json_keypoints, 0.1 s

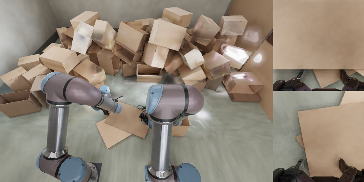R 432 -96 15, 3 10 -99, 53 84 11, 88. L 548 245 7, 0 0 -100, -94 34 0, 88. Camera -116 -35 1074, 66 3 -75, 5 -100 0
{"right": {"points": [428.3, -108.0, 134.7, 404.1, -140.9, 9.7, 460.8, -50.3, 21.1]}, "left": {"points": [548.5, 245.3, 127.3, 497.5, 263.9, 7.5, 598.6, 227.0, 7.1]}}

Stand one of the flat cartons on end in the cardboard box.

{"right": {"points": [430.0, -103.4, 133.4, 405.7, -136.2, 8.5, 462.3, -46.0, 19.7]}, "left": {"points": [547.4, 242.4, 127.1, 496.2, 260.9, 7.4, 597.3, 224.2, 6.8]}}
